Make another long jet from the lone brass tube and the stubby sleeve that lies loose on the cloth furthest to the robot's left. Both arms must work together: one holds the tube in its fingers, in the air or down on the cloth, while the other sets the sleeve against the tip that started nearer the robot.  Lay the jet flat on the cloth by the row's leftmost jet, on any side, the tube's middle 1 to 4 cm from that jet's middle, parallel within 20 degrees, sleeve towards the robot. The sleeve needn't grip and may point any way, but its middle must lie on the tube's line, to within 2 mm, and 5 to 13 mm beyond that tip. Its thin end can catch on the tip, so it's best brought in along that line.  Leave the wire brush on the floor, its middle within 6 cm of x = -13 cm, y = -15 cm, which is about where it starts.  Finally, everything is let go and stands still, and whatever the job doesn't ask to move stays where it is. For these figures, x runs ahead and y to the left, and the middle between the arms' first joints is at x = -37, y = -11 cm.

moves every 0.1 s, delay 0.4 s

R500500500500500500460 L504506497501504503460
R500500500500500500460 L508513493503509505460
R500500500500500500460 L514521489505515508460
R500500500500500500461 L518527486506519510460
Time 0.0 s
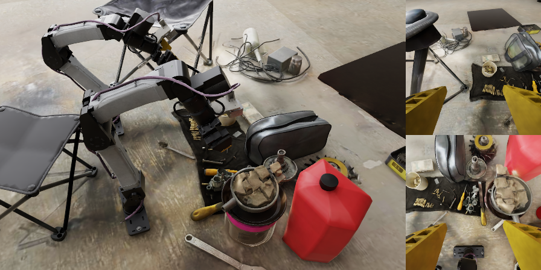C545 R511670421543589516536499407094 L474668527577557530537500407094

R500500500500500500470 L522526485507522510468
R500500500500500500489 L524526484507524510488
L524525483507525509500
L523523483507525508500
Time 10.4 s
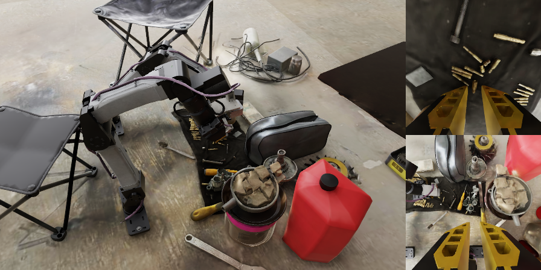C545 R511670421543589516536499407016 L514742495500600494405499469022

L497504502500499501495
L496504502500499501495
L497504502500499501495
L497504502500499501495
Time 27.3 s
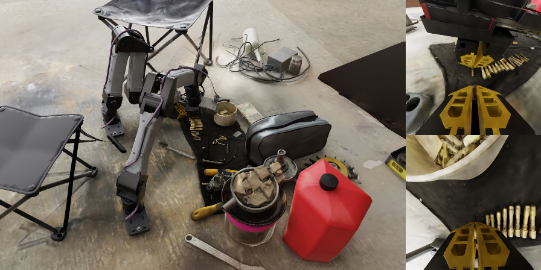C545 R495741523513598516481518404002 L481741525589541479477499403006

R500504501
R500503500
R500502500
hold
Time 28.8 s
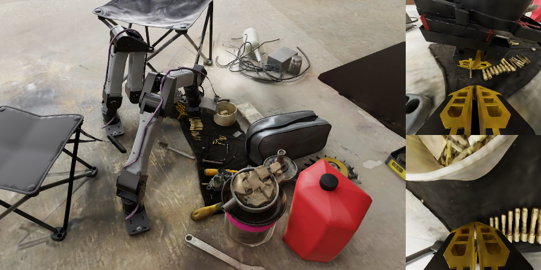C545 R495742525516597517481520404002 L482741525588542479478498402006

L504499504
L504499504
L504499504
L504499504
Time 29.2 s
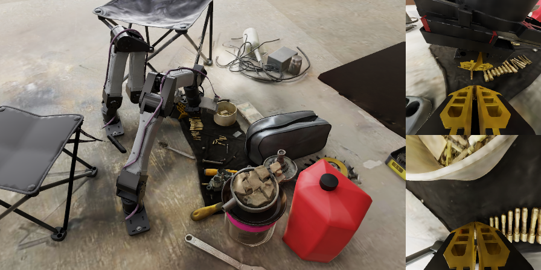C545 R495742525516597517481520404002 L483741525588542479478498402006

L504499503
L504498504
L505496504
L506497504
L507498503
L506498503
L505498503
L504498503
L504498503
L504498503
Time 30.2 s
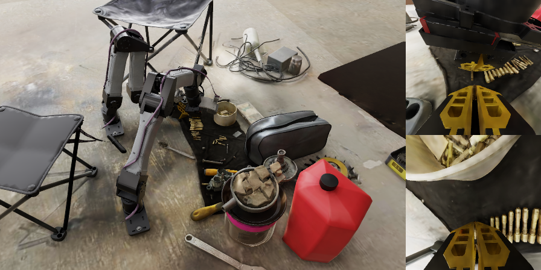C545 R495742525516597517482520404002 L484741526588542479478498402006

L504498503
L504498503
L504498503
L503498503
L502498503
L502498502
L504498503
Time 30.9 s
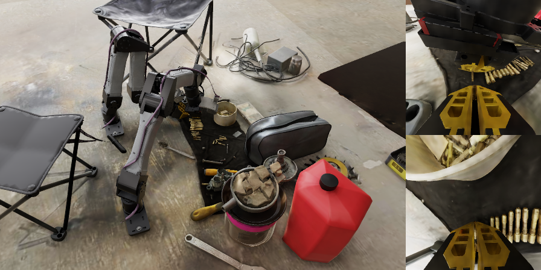C545 R495742525516597517482520404002 L484741526588542480479498402006

L505498504
L507498504
L508498503
L506498502
L504498501
L503498501
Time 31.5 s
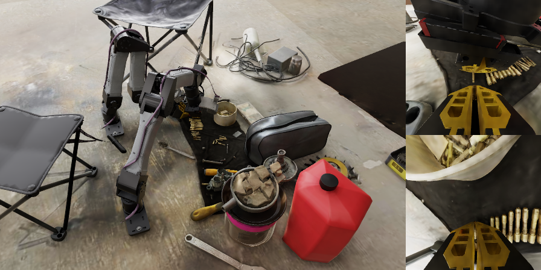C545 R495742525516597517482520404002 L485741526588542480479498402006

L502498501
L502498501
L502498501
L502498500
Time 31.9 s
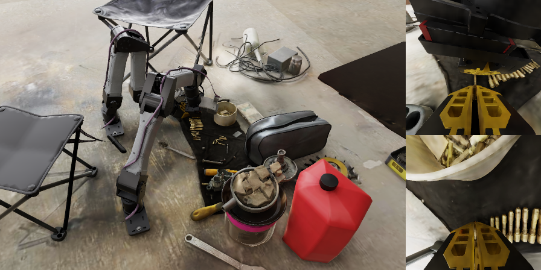C545 R495742525516597517482520404002 L486741526588543481480498402006

L502498500
L502498500
L502498499
L502498499
L502498499
L502498499
L502498499
L502498499
L502498499
L502498499
L501498499
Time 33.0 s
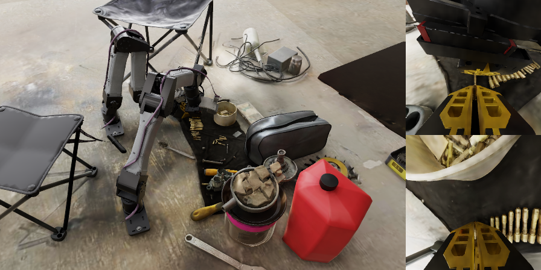C545 R495742525516597517482520404002 L486741526588543481480499402006

L501498498
R500501500 L501497497500502499500
L501497497
L501498497
L501498498
L501498498
L501498498
L501498498
L501498498
L501498498
L501498498
L500498497
L500498495
L499498495
L499498496
L499498496
L499498496
L499498496
L499498496
L499498496
L499498496
L499498496500502499500
L498498495
L498498495
L498498495
L498498495
L498498495
L498498495
L499498496
L499498498
L499498499
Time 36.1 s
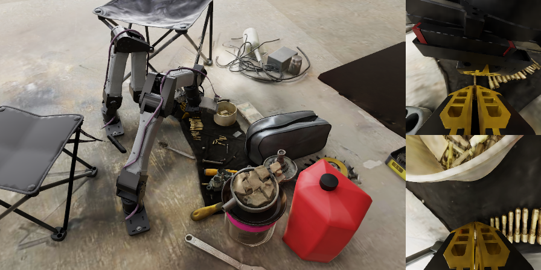C545 R495742525516597517482520404002 L487741526588543482480499402006

L499498499
L499498499
L499498499
L499498499
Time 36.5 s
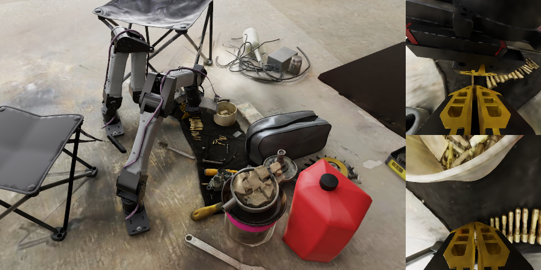C545 R495742525516597517482520404002 L486741525588543481479499402006

L499498499
L499498499
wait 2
L501498501
L501498502
L501498502
L501498502
L501498503
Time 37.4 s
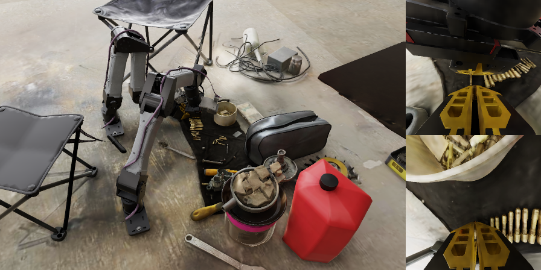C545 R495742525516597517482520404002 L486741524588543480478499402006

L502498503
L502498503
L502498503
L502498503
L500498503
L498498504502498500500
L499498506502497500500
L500499508503495500500
L503499509503495499500
L503499509503496499500
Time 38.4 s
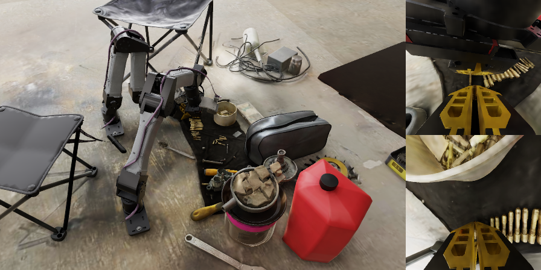C545 R495742525516597517482520404002 L486741524588543479478498403006

L503498510503495499500
L503498510503495499500
L503499509503496499500
L503498510503496499500
L503498509503496499500
L503499509503496499500
L503499509503496499500
L503499509503496499500
L503499509503496499500
L503498509503496499500
L503498508503496499500
L503498508503496499500
L503498508503496499500
L503498507503497499500
L502498507503497499500
L502498506503497499500
L502498506502497499500
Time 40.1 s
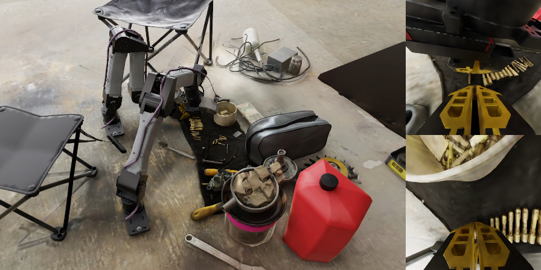C545 R495742525516597517482520404002 L485741524588544480478498402006

L502498506502497499500
L502498506502497499500
L502498506502497499500
L502498506502497499500
L502499506502497499500
L502499504
L501499502
L501499501
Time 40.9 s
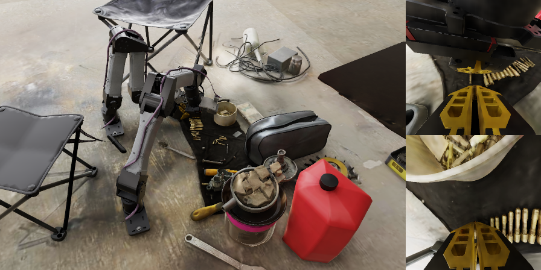C545 R495742525516597517482520404002 L485741525588544481479499402006

hold
hold
hold
L501499499
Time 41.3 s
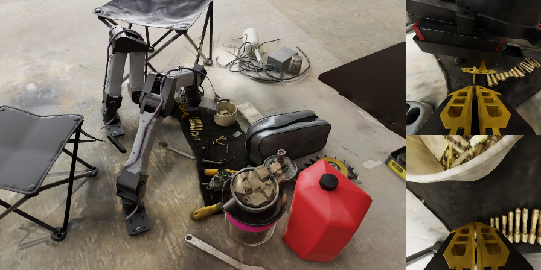C545 R495742525516597517482520404002 L485741526588544484482501402006

L502499497500502499500
L503499496499503499500
L504499496499503499500
L505499496499503499500
L505499496499503499500
L504499496
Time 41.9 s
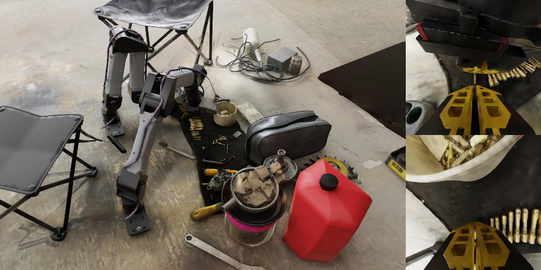C545 R495742525516597517482520404002 L485741526589544485482501402006

L503499497
L503499497
L503499497
L503499496
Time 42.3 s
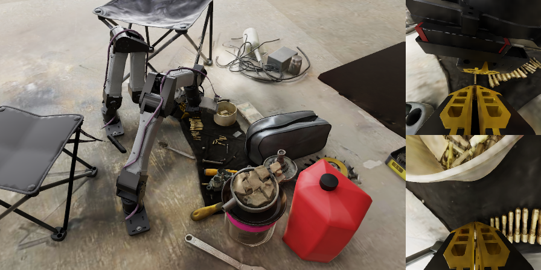C545 R495742525516597517482520404002 L486741526589544484482501402006

L503499496
L503499497
L502499497
L502499497
L502499496
L502499496
L502499497
L502499496
L502499496
L502499497
L502499497
L502499496
L502499497
L502499497
L502499496
L502499497
L502499497
L502499496
L502499496
L501499497
L500499498
L501499498
L501499497
L501499496
L501499496
L501499496
L501499496
L501499496
L501499497
L501499497
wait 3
L501500500
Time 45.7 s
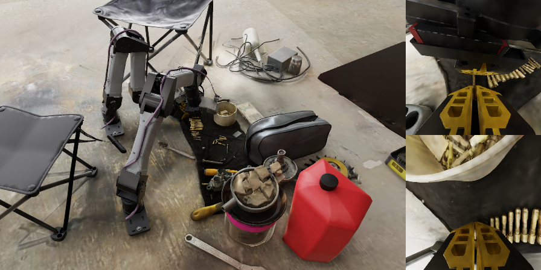C545 R495742525516597517482520404002 L486741526588543483481500402006

L502500501
L502500501
hold
hold
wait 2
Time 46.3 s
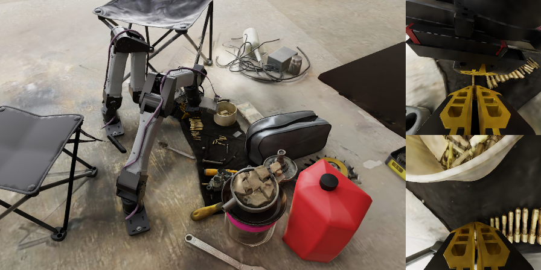C545 R495742525516597517482520404002 L486741525588543482480500402006

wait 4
R499501500499497500500
R499501500499494499500
R499501500499495499500
R499501499499496500500
R498501499
R498501499
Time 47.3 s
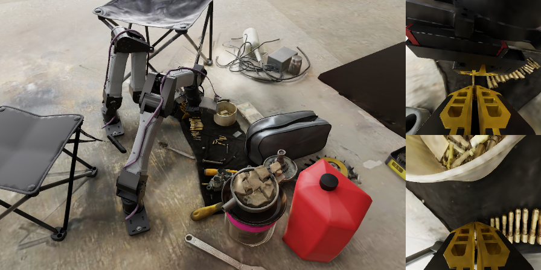C545 R496742525516597517483520403002 L486741525588543482480500402006

hold
R499501500499496500500
R499501500499493499500
R499501500499494499500
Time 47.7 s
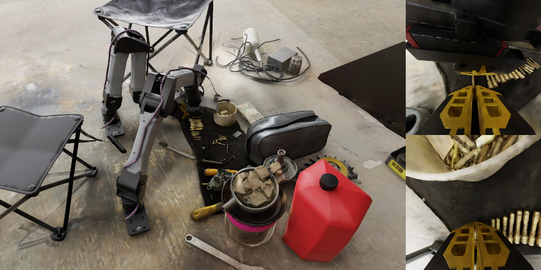C545 R496742525516597517486519403002 L486741525588543482479500402006

R499501499499496499500
R499501499
R498501498
R498501498
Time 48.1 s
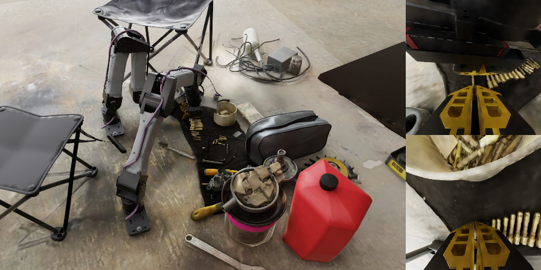C545 R496742525516597517490519402002 L486741525588543482479500402006

R499501498
R498501498
R498501498
R498501498
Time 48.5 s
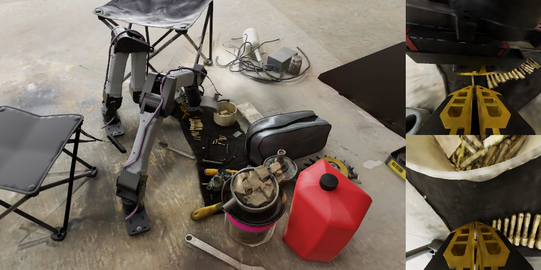C545 R496742526516597518491519402002 L487741525588543482479500402006

R498501498
R498501498
R499501498
R499501498
R499501498
R499501498
R499501498
R499501498
R499501498
R499500499500500500514 L500500500500500500514
R500499500500500500514 L500500500500500500513
R500500499499500501510 L500500500500500500509
R499501494497501501500
R499501494497501502500
R499501494497501502500 L499500498
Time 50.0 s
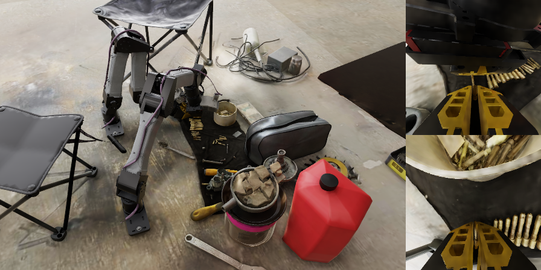C545 R496742526517597519492521402010 L487741526589543482480500402014

R499501494497501502500 L499500498
R499501494497501501500
R499501494497501501500
R499501494
R499501494
R499501494
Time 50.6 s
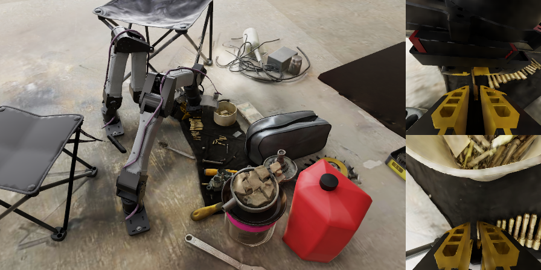C545 R496742527517597520493521403015 L487741526589543483480501402018

R500501494
R499501494
R499501494
R500491496500501501507 L498492498500501498508
R501481498502501500507 L497484498501501495508
R501470499504501499500 L495473497503501492505
R502460500506501498500 L494465497504501489500
R501456487503503499500 L495470499503500495500
R500451476502505499500 L495480500501498503500
R498448467503506498500 L494490501499497511500
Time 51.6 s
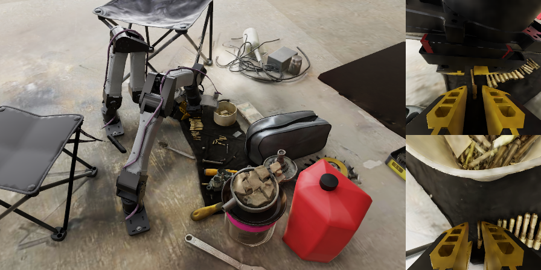C545 R496742527517596520493522403021 L486739525589541483480502402025

R496448465504506498500 L493498503498496516500
R497453467505505497500 L494503504498496518500
R502460480506505497500 L494508502498497515500
R503466484507505496500 L492509501498497514500
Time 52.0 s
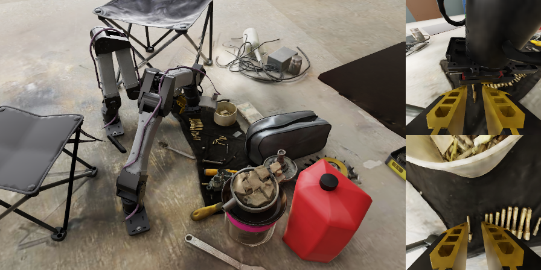C545 R493740521515598515492516402022 L485729525592536484481506402025

R504468488508504496500 L492508501499497513500
R503468487508504496500 L496499502500498510500
R506465493510504495500 L500494503501498506500
R507465497511504495500 L500495502501498505500
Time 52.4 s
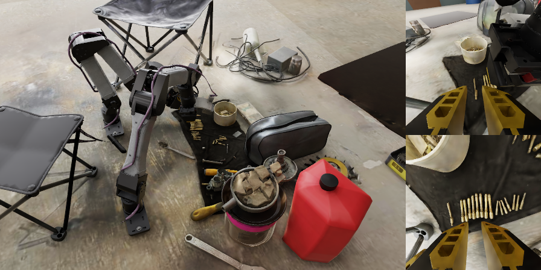C545 R489734510514598511490512401022 L484727526588546486483502401025

R508467498511504495500 L499497501501499505500
R508469499510504495500 L500494502501499503500
R508470500510504495500 L502491503502499502500
R508470500510504495500 L502490503502499501500
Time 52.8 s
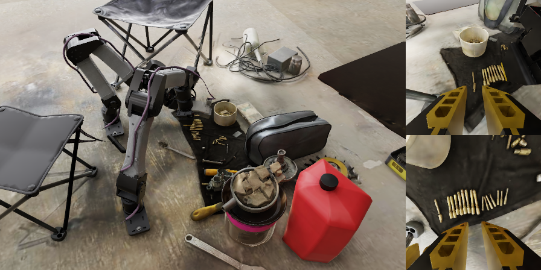C545 R486733504513599509490510401022 L482728526583554487485499401025

R508470500510504495500 L503490503502499501500
R509470503510504495500 L503491503
R510470506510504495500 L504491502
R511471507510503495500 L504491502
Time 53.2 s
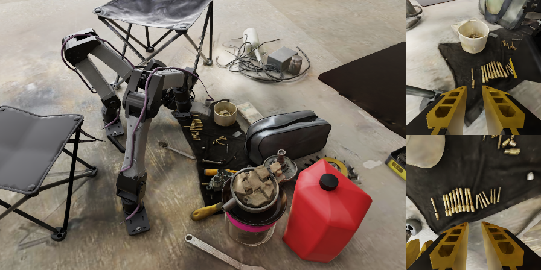C545 R485732501513599509490511401022 L481729526580558487486497401025

R511472507510503495500 L505490502503500498500
R511472507510503495500 L505489503503500497500
R510472507510504495500 L506489503503500497500
R510472507510504495500 L506488503503500497500
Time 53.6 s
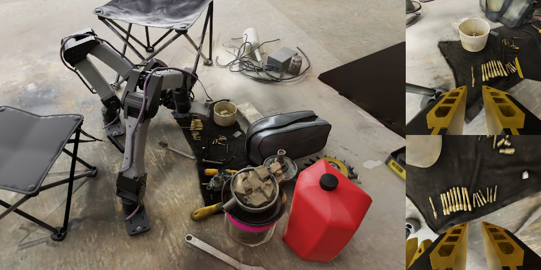C545 R485731500513599509490511401022 L480729526578561487487496401025

R510472507510504495500 L506489503503500497500
R511471507510503495500 L506489503503500497500
R510471507510503495500 L506489503502500497500
R510471507510503495500 L506489503502500497500
R510471507510503495500 L506489503502500497500
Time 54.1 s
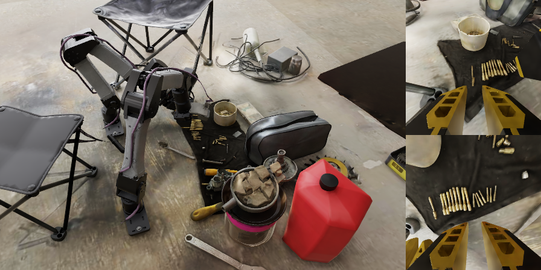C545 R485732500513599509490511401022 L480729526578561487487496401025

R510472507510503495500 L506489503502500497500
R510472506509504495500 L506489503502500497500
R510472506509504495500 L505490502502500497500
R511472507510503495500 L503493501
R511472508510503495500 L501497500
R511471507510503495500 L500500500
R511471507510503495500
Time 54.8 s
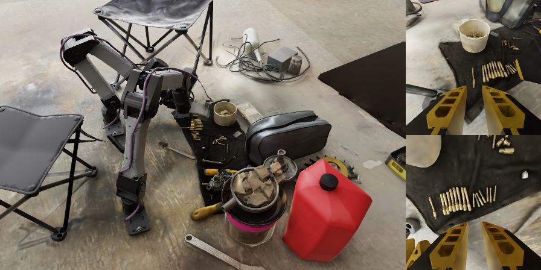C545 R485732500513599510490511401022 L481728526579560488487497401025

R511472507510503495500
R511472507510503495500
R510472507509504495500
R510471507509504495500
R511471507510503495500
R511471508510503495500
R511471508510503495500
R511471508510503495500
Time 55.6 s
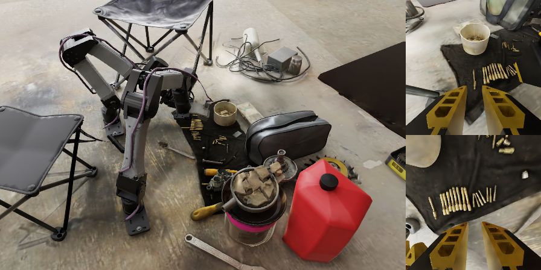C545 R485732500513599510490511401022 L481727527580559488487498401025

R511471508510503495500
R511471508510503495500
R511471508510503495500
R511471508510503495500
R510474507509503495500
R507481506506502496500
R504491504503502498500
R502497502
R502497502
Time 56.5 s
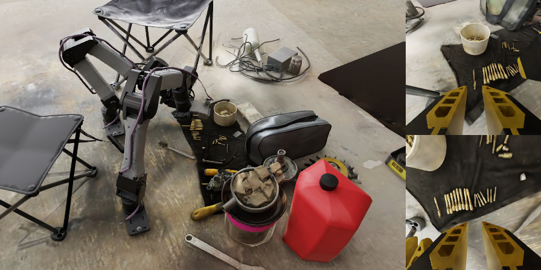C545 R486728500515598513489515402022 L481727527580559488487499401025

R502497502
R502497502
R502497502
R502497502
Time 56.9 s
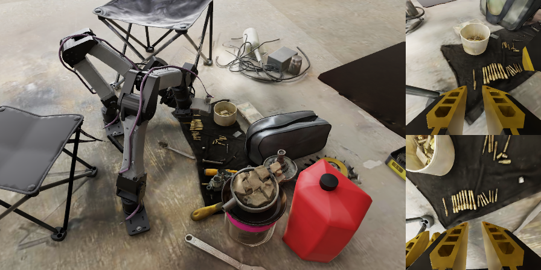C545 R487725501517597516488518402022 L481727527580559488487499401025

R502497502
R502497502
R502497502
R501498502
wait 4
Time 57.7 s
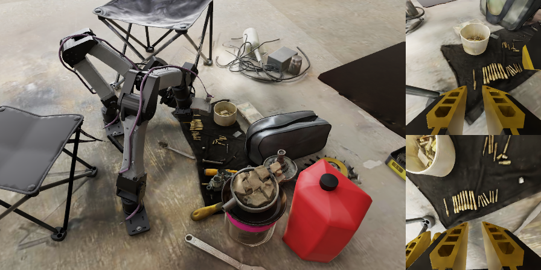C545 R487725501518597516487519403022 L481727527580559488487499401025

hold
hold
hold
hold
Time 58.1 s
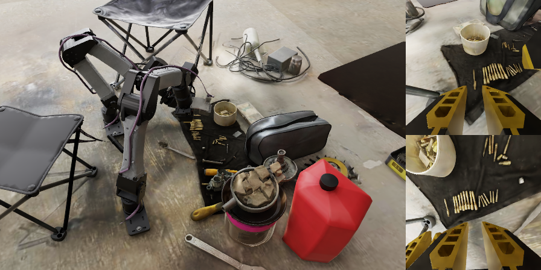C545 R487725501518597517487519403022 L481727527580559489487499401025

done
